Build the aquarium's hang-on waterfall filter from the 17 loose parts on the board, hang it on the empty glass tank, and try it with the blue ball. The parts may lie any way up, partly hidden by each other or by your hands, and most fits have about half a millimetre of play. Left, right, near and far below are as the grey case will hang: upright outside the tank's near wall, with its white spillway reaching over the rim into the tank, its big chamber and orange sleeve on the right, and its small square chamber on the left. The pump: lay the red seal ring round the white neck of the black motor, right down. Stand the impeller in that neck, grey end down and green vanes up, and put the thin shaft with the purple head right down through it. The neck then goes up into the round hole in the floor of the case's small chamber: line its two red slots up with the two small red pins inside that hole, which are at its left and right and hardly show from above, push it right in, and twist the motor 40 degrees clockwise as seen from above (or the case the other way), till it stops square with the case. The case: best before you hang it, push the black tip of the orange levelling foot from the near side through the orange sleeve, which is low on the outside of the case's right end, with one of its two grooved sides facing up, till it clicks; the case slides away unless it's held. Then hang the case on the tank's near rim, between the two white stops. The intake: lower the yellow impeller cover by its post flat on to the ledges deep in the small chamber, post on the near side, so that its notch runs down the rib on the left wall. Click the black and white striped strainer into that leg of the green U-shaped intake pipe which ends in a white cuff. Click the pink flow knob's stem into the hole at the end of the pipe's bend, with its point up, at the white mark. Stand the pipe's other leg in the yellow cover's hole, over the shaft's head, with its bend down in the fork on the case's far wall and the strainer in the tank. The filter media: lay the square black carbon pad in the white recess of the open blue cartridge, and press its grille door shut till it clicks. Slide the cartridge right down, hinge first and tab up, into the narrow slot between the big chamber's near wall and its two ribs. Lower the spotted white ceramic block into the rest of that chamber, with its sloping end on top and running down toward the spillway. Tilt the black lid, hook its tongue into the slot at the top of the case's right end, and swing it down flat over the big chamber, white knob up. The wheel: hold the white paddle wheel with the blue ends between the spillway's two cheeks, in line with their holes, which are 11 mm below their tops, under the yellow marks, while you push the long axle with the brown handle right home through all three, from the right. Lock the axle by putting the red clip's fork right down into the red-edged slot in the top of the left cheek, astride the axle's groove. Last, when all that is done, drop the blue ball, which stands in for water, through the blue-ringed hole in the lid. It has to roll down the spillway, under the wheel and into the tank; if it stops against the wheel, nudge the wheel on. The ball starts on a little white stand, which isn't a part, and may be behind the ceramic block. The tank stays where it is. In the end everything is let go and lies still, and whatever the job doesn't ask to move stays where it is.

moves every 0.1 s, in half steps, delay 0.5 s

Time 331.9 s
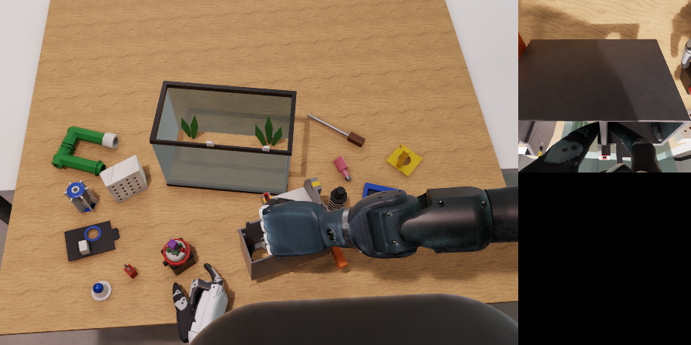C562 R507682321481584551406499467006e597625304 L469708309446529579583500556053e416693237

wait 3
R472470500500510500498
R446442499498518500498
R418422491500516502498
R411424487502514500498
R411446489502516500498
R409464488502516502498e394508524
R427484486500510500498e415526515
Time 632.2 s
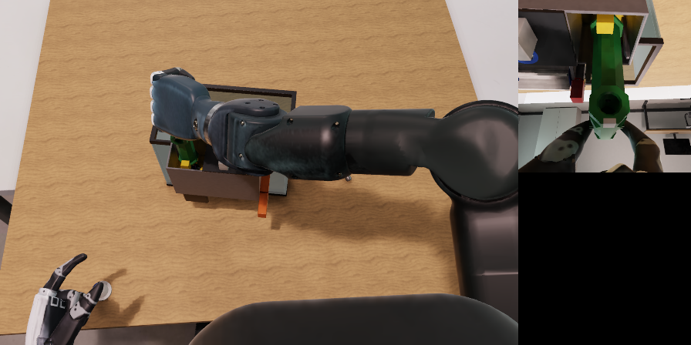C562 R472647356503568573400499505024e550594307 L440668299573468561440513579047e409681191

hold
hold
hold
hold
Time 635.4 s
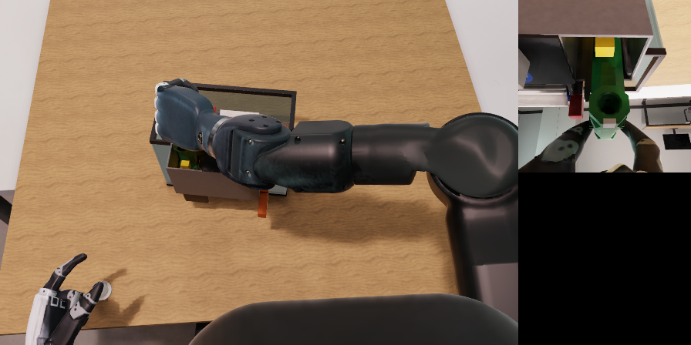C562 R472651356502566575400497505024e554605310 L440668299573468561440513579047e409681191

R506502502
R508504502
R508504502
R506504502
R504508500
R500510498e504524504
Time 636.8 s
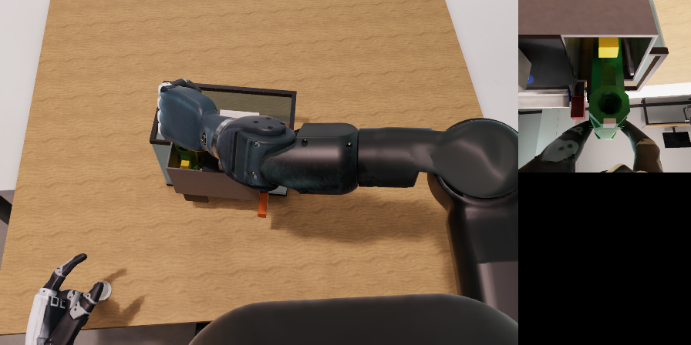C562 R473652357501566575400496505024e556608311 L440668299573468561440513579047e409681191

R496498496496502498490
R498500494496502498490
R496500492496502498490
R498502494494502498490
R496502494494502496490e494512502
R496500496e496512502
R494502498
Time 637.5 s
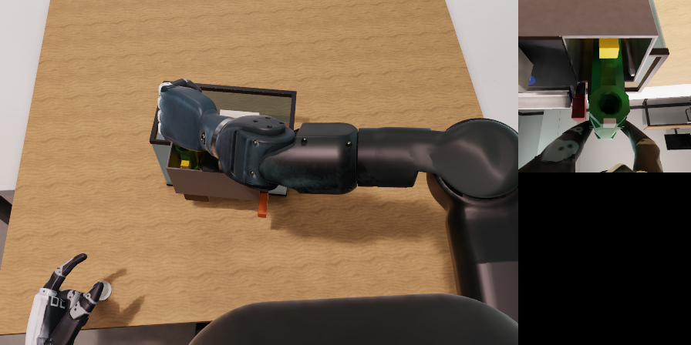C562 R473652357503567574400497507024e555608311 L440668299573468561440513579047e409681191

hold
hold
hold
hold
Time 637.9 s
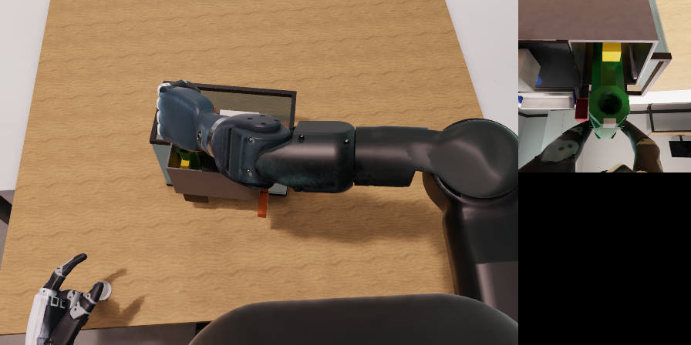C562 R473652356506569572400500508024e554609311 L440668299573468561440513579047e409681191

R500502500
R500504502
R500506502
R500506502
R500506502
R500506500
R498506500e504518502
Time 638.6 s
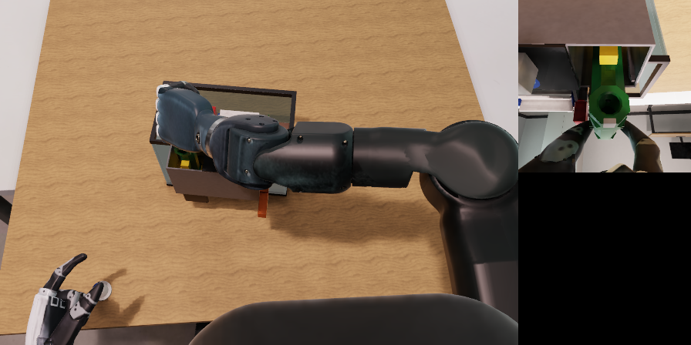C562 R473653355506569572400500509024e554610311 L440668299573468561440513579047e409681191

R498508500e504520502
R500514498
R502514498
R500510498
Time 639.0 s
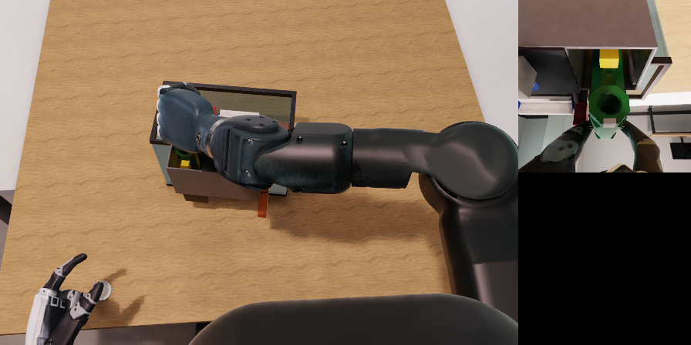C562 R473654356506569572400500509024e554611311 L440668299573468561440513579047e409681191

R500510498
R500512496
R500514498
R500510500
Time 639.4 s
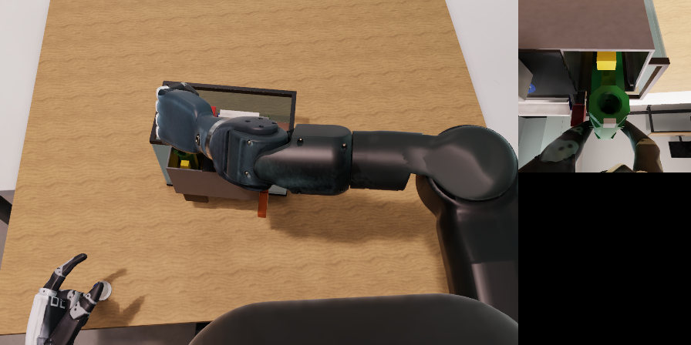C562 R473655356505569572400499508024e554613312 L440668299573468561440513579047e409681191

R500500500
hold
hold
hold
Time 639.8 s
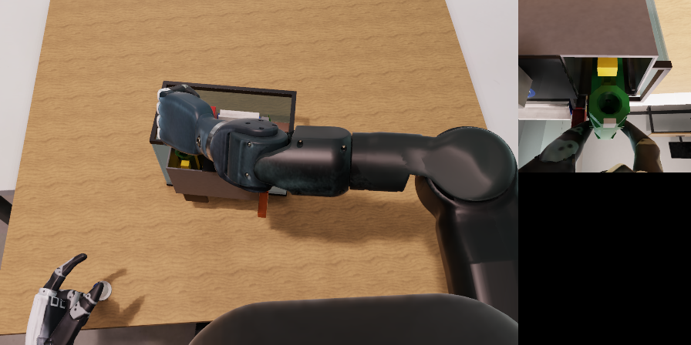C562 R473655356506569572400500508024e554613312 L440668299573468561440513579047e409681191

R500504500500500500525
R500504500500500500525
R500502500500500500516
R500502500500500500505
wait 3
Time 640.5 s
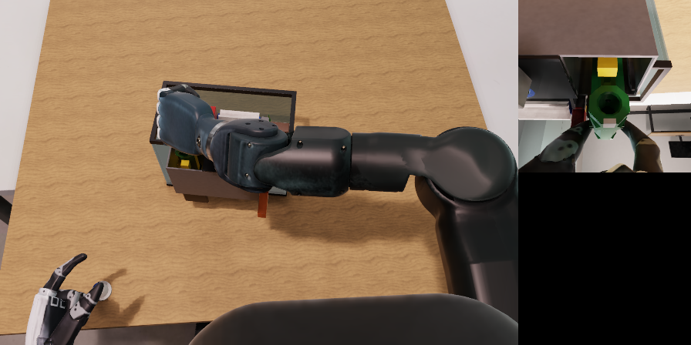C562 R473655356506569572400499508032e554614312 L440668299573468561440513579047e409681191

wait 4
R504470500 L504500500505500510500
R508440500 L508500500511500523500
R510426505502504502500 L510498501511500523500
R539446510506510502500 L510498501511500521500
R566474508504514504500 L510496501513500523500
R582488509502516504500 L510496501513500523500
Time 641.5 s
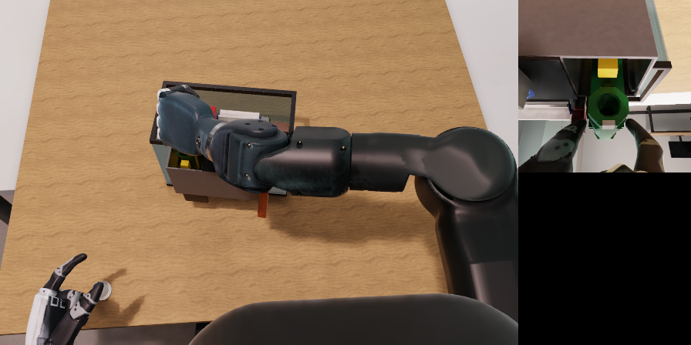C562 R473655356506569572400500508040e554613312 L440668299573469561439512579047e410681191

R589496515502518504500 L510496501513500523500
R589500515504520506500 L510496501513500523500
R591504514504520506500 L510496503513500521500
R562508508500514502500 L508496502509500513500e516514503
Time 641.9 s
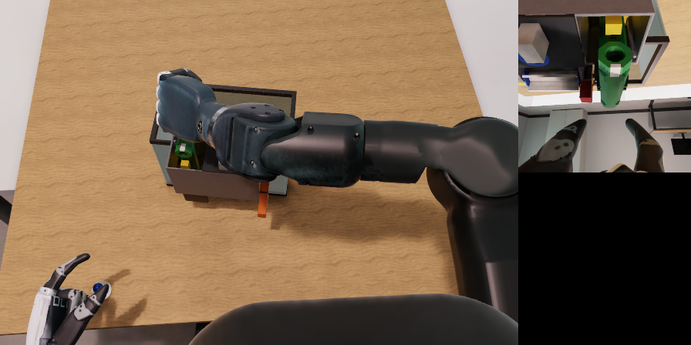C562 R476646356506569572401498511040e557608311 L441668299577478559438496579047e410682191

R562510510500516502500e544540499 L508496500509500513500e520516503
R570512508502518506500e550552497 L508498500513498519500
R584530505498520506500 L508498502515498521500
R590540507498524504500 L508496502515498521496
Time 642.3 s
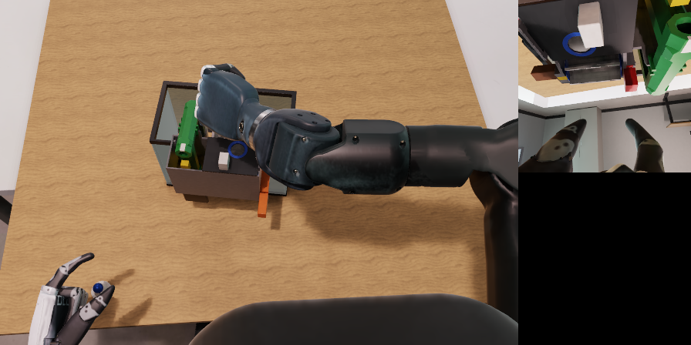C562 R492645357512567573403493523040e570609311 L443668299581487558441477577047e410683192

R586534509502524506500 L508496500515500521500
R580534507502522508500e551562487 L508496500517500521500
R578546507500524506500e547578487 L510496503517498523500e513514511
R574564504498526508500 L510496503517498521500
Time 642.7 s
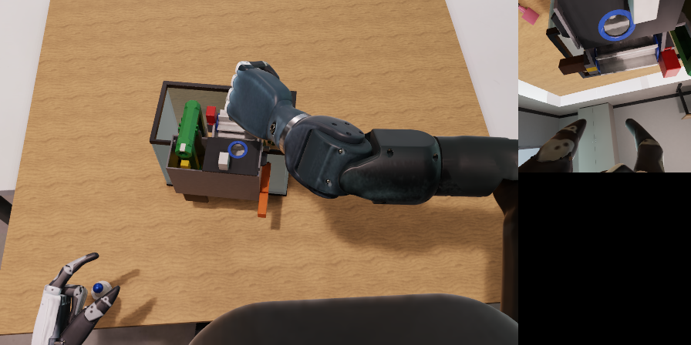C562 R501645358517566573405490531040e577614310 L445668299581492557443466575047e412685193

R570574500496524506500 L508494500517498519500
R558574500498522508500 L508496502517498519500
R552580497498524508500e514614471 L508496502519500519500
R547592493496524508500 L508496502519500519500
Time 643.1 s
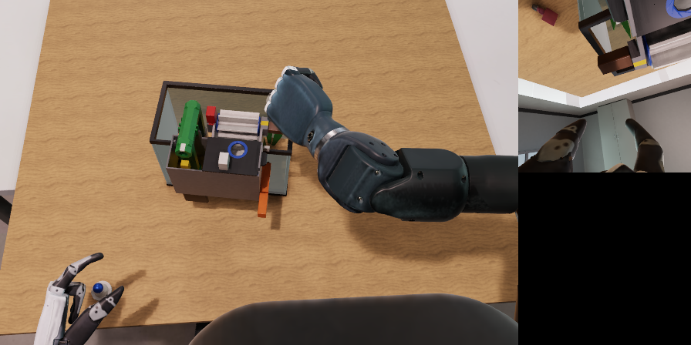C562 R516649360524564572412483544040e586622308 L447667299582499557450450570047e413686194

R533604490492520507500 L506496502519498519500
R529600492494520508500 L506494502519498519500e463482518
R526594496496522508500e483606457 L508496502517498519500
R515574491492514504500 L508500500509502515500
